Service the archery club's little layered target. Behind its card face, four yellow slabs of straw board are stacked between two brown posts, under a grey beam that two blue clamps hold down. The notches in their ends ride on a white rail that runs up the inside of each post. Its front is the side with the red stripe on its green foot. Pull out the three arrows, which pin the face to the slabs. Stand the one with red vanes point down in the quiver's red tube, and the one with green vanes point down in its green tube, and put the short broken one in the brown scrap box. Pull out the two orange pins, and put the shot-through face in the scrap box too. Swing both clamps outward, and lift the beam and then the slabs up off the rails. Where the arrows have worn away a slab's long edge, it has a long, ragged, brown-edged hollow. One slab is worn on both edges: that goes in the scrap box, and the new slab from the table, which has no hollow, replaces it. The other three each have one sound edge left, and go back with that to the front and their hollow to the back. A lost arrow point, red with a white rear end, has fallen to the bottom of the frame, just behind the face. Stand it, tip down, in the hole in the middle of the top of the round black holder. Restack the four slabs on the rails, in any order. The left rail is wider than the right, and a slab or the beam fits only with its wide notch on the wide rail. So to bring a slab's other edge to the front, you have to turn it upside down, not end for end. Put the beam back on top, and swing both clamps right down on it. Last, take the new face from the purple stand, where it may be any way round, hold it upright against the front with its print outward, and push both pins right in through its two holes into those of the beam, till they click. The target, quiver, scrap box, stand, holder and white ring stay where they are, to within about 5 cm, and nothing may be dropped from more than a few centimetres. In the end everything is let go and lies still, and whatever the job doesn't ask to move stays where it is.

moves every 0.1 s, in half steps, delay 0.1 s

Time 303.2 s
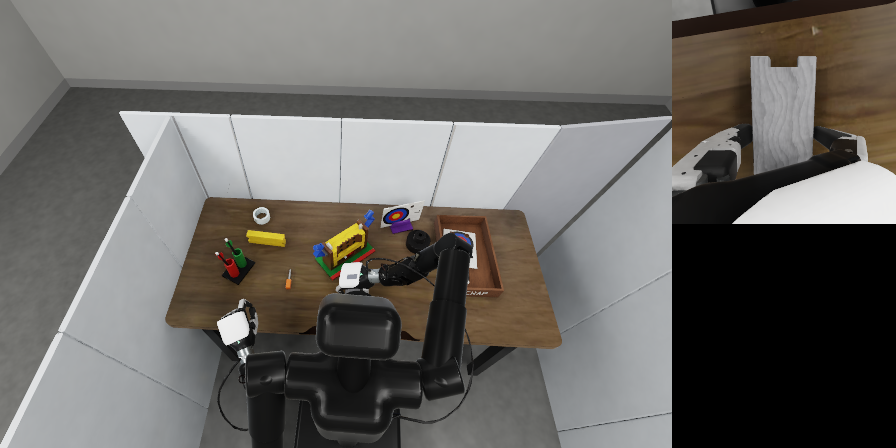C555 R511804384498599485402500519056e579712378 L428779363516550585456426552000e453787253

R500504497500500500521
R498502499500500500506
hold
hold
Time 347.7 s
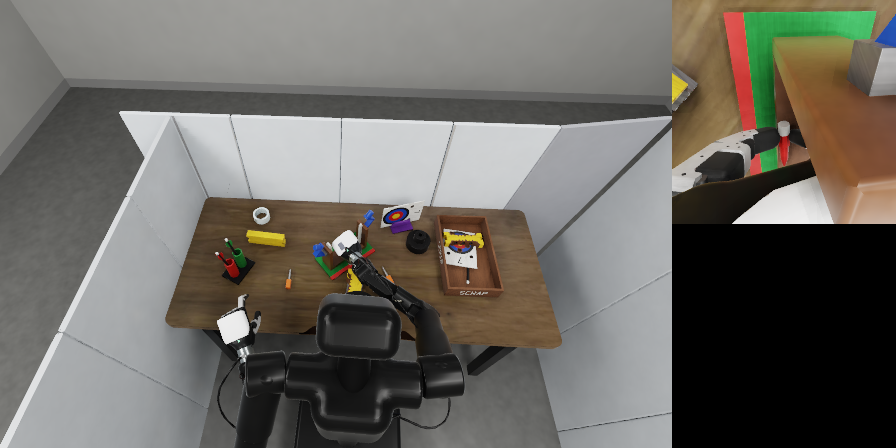C555 R506804425509597524440486579009e568778355 L428779364516550585457426552058e439783252

R497502497
hold
hold
hold
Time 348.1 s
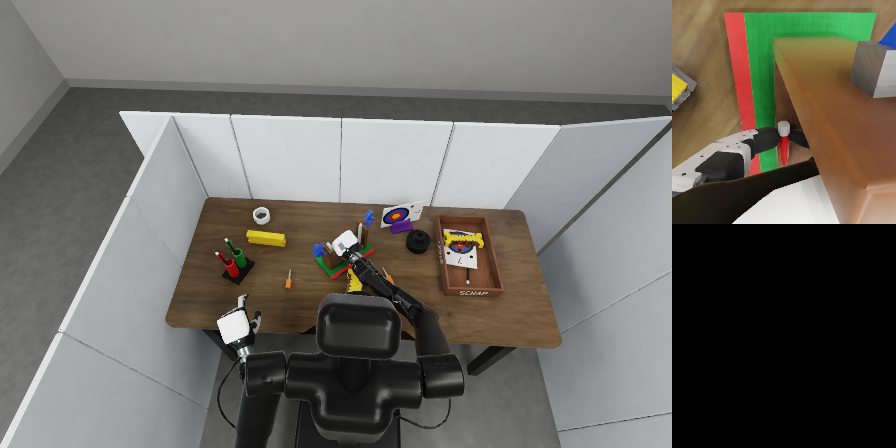C555 R506804425508597524440486579009e568779354 L428779364516550585457426552058e439783252

hold
hold
R500478500 L506504553483504512500
R500454500 L511508604466506526500
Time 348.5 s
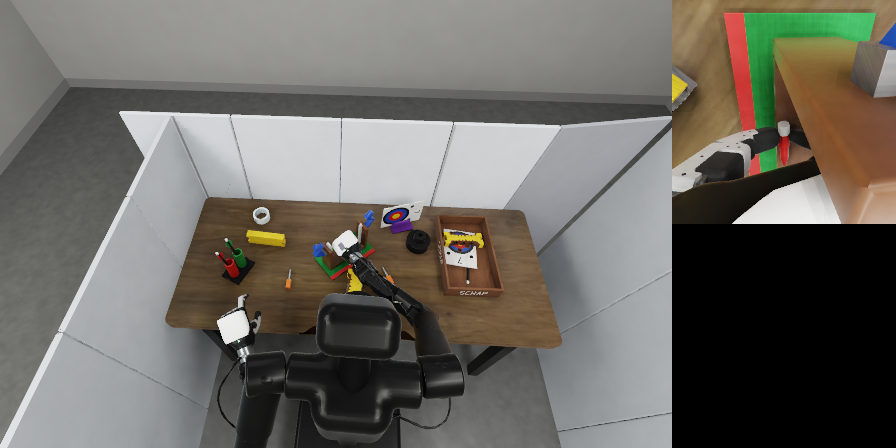C555 R506804425508597524440486579009e567779354 L427780365515553583458427554058e438785255

R511428493499514517497 L522490638466512529500e479572673
R519402492501526540497e480526474 L524474645473512527500
R556396494500536557497e486544450 L525470648476510524496
R587408493494542567497 L526472649474512526500e482514707
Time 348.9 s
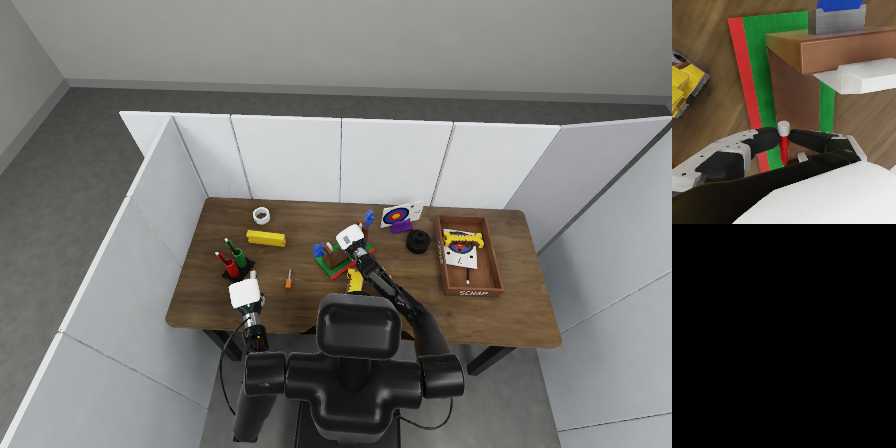C555 R509790424495597524452477584009e567781352 L430783387505577564475439576058e433794282

R616422503493544566497 L529474649472514529495e499494705
R636428517497544562497e509524466 L527476648470512527500
R647438528499542556497e504516475 L525478648469510529495
R646448533496540556497 L522482648466512532500e512436679
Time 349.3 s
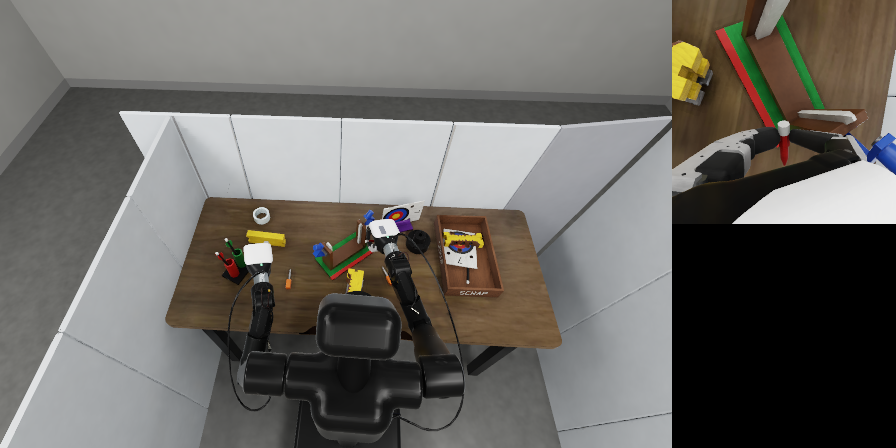C555 R530774426461588526489467594009e568786345 L434783414493590543491456590056e431792319

R642460540496538556497 L521496643459514539500e519420667
R644464547497540554497e494492513 L519508639455514540500
R650480556496546559497e475488521 L511526601456512539500
R640490562497546567497 L500536564460510537500
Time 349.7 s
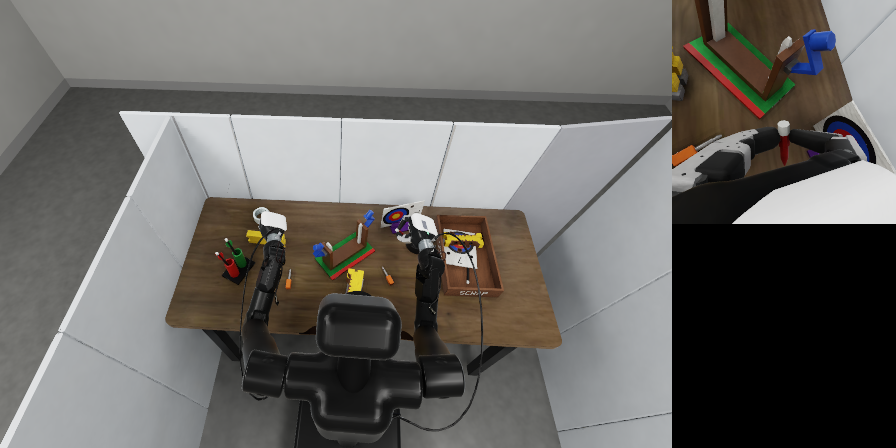C555 R557768433438569537526473593009e568786344 L437786439472595517508484598053e433779347

R596520559498544570497 L493534531477506522500
R574544557496546569497 L491530511491500508500
R534550535496528546497e427486521 L492514504
R502538517498512524497 L496504502
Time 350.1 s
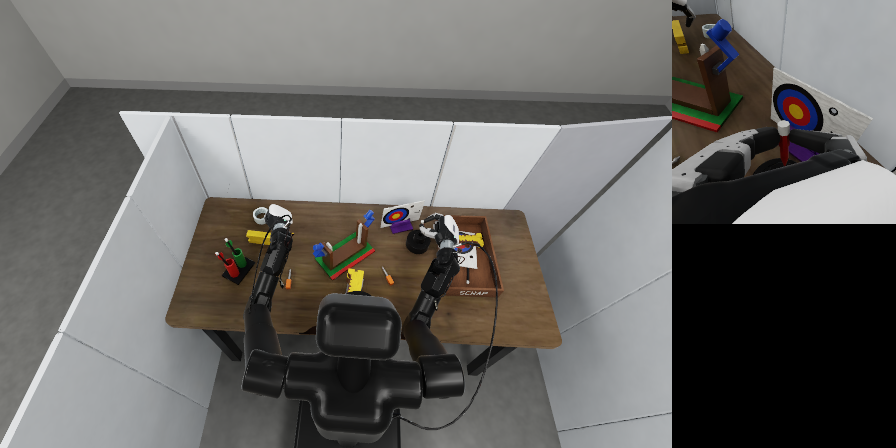C555 R577776444429539558562496579009e560784348 L436792445461592505512500599053e435771356

R492524509502504510497
R498520506
R500512503e481494508
R500506500e482490509
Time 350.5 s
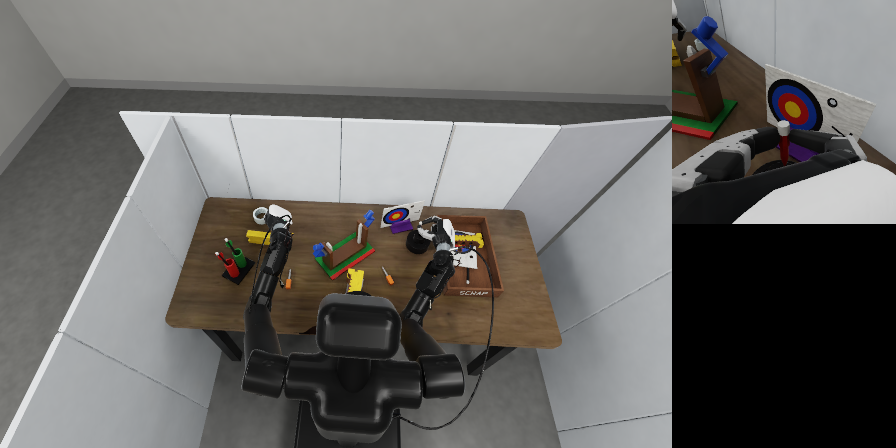C555 R576779445429536560563496577009e555784349 L436792445461592505512500599053e435771356

R499498502
R496490505
R495490503
R495492503
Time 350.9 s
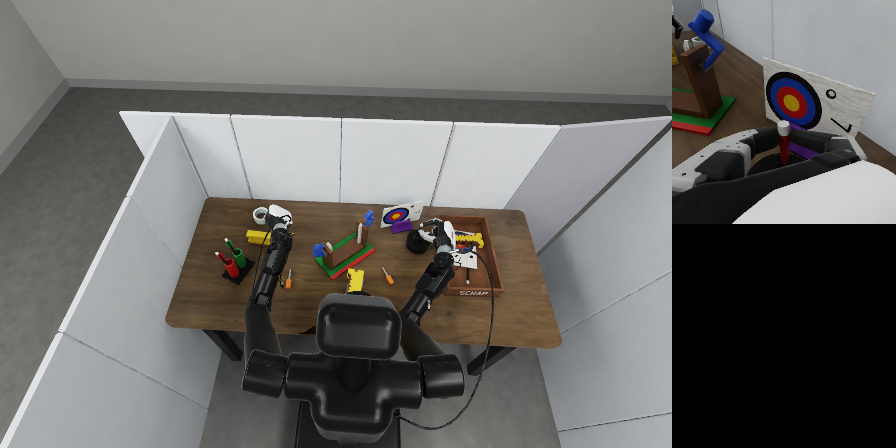C555 R577780445429536561564497577009e553784349 L436792445460592505512500599052e435771356

R496494502
hold
hold
hold
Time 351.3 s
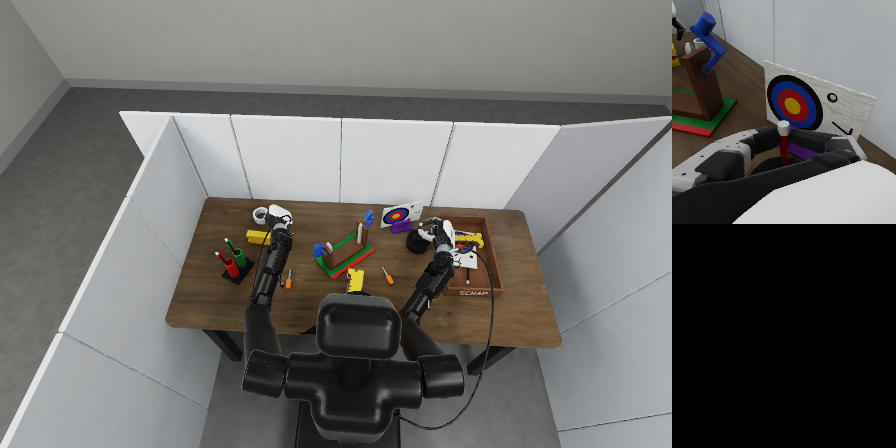C555 R576779445428535560563497577009e552783350 L436792445460592505512500599052e435771356

hold
R501506498499500502497
R503512497497500503497
R503510497
R503514497e481490508
R504518498e477490510
R500510500
R500510500
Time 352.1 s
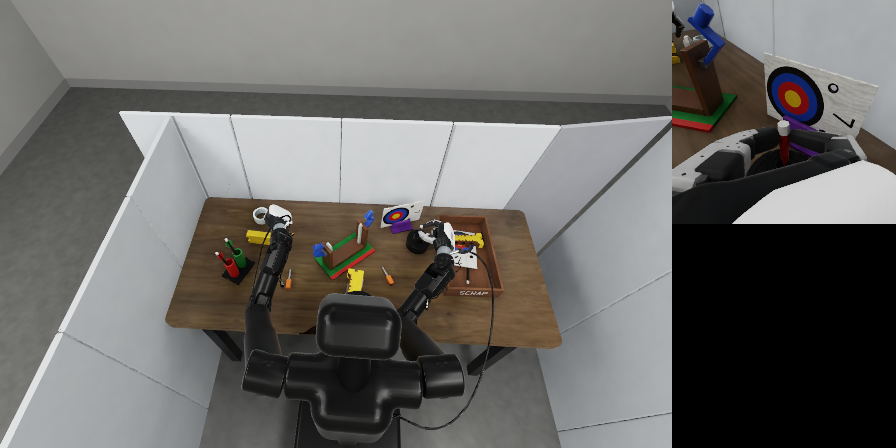C555 R577782444428535560564499577009e550782350 L436792445460592505512500599052e435771356

R500512500
R501512498
R504514498
R506514499e492496504
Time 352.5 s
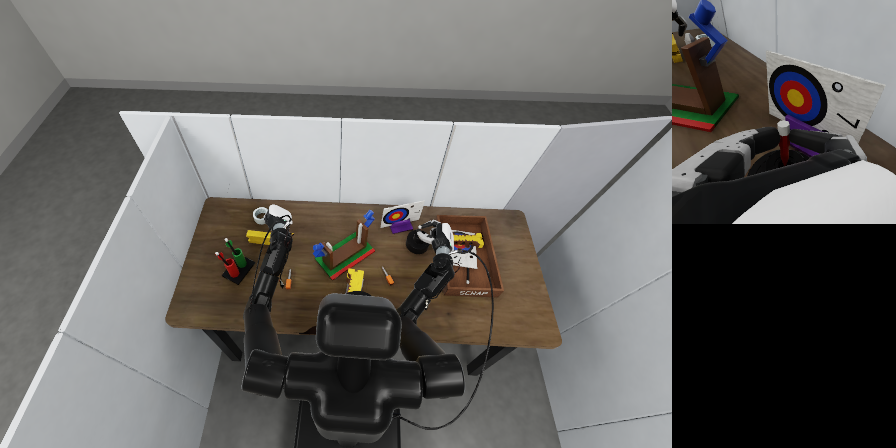C555 R576783445427535559563499578009e549782350 L436792445460592505512500599052e435771356

R506514499e492496504
R503508500
hold
hold
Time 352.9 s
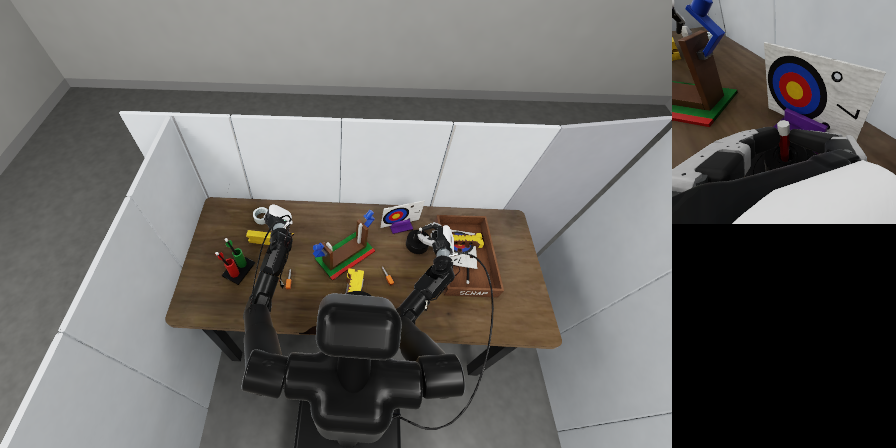C555 R577786444428535559563500577009e549782350 L436792445460592505512500599052e435771356

hold
hold
R500500500500500500525 L494526501
R502500501500500500525 L486550502
R500500500499500502514 L485554496
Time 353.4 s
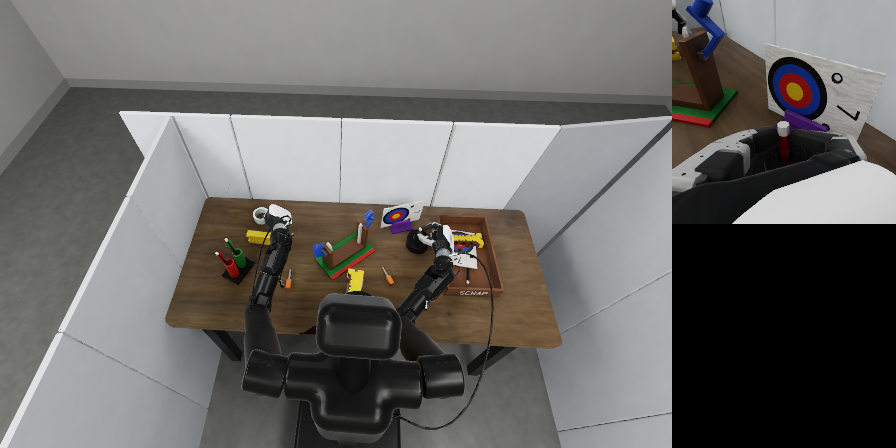C555 R577786444428535559563499578020e549782350 L435794446460591507513498599052e435772356

R500500500500500500505 L488546493
L498524496
L501512498
L503504500500502500460
